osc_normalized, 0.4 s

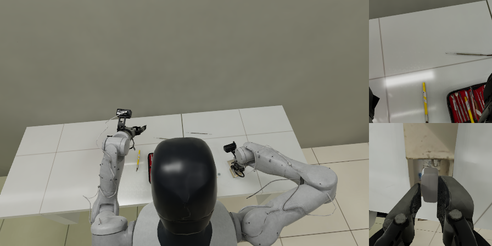R 348 -322 61, 11 3 -99, 26 -97 0, 17. L 556 231 280, 81 -14 -57, -18 -98 -1, 120. Camera -101 -14 1234, 56 -2 -83, -9 -100 -3

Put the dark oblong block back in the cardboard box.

[0.001, 0.000, -0.073, 0.000, 0.000, 0.000, 1.00, 0.000, 0.000, 0.000, 0.000, 0.000, 0.000, -1.00]
